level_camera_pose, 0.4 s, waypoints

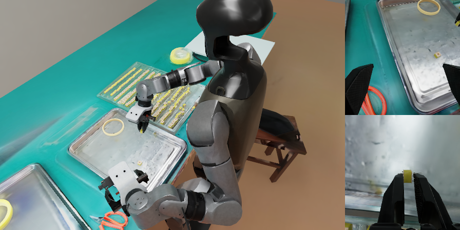R -115 678 532, -14 92 -37, -91 3 42, 10. L -140 582 278, -48 58 66, 79 -5 61, 82. Camera 714, 0 74 67, 100 0 0
R471669383486592463409503542010 L465646320452558566579495561082

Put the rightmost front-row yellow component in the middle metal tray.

R470672382485592463409501541003
